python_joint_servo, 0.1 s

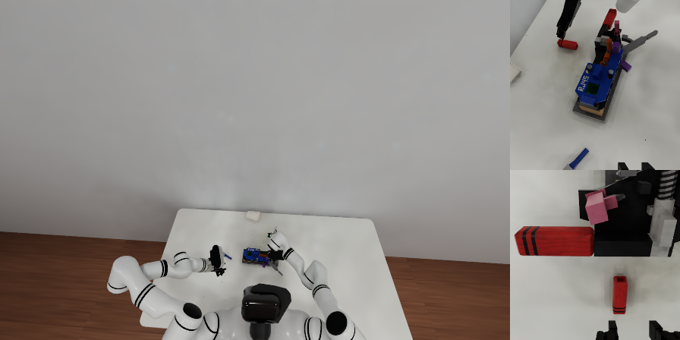R joints 62 123 -107 -47 11 66 233, 501 -78 89, 50 -5 -86, 6 100 -2, 39. L joints -39 -41 155 122 107 27 193, 273 204 183, 27 -29 -92, -94 -28 -19, 20. Camera -51 22 1338, 66 3 -75, 4 -100 0
right.servo_j([1.079, 2.140, -1.869, -0.821, 0.197, 1.145, 4.058])
right.gripper.move(0.039)
left.servo_j([-0.677, -0.722, 2.703, 2.138, 1.862, 0.474, 3.376])
left.gripper.move(0.020)

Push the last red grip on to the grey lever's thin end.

right.servo_j([0.956, 2.138, -1.896, -0.856, 0.202, 1.048, 4.015])
right.gripper.move(0.040)
